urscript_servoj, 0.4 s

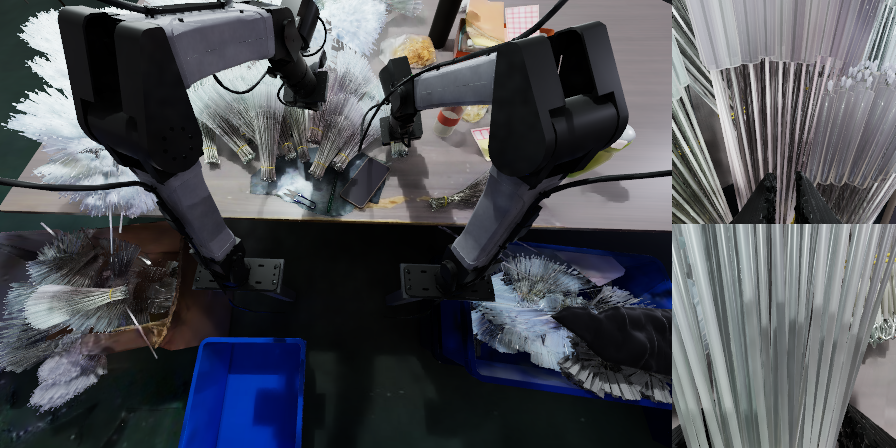R joints 20 108 68 -28 18 9, 407 -155 34, 43 -17 -88, 7 -97 22, 55. L joints -21 106 87 -45 4 -14, 418 75 126, 38 -23 -90, -18 -97 17, 12. Camera -87 0 553, 38 3 -92, 4 -100 -2
servoj([0.3573, 1.8912, 1.1849, -0.4821, 0.3153, 0.1649]) # right
rq_move(106) # right
servoj([-0.3674, 1.8581, 1.5265, -0.7804, 0.0761, -0.2504]) # left
rq_move(222) # left

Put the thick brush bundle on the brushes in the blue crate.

servoj([0.3552, 1.8536, 1.2533, -0.5857, 0.3162, 0.1624]) # right
rq_move(217) # right
servoj([-0.3628, 1.8770, 1.5060, -0.7469, 0.0752, -0.2451]) # left
rq_move(223) # left
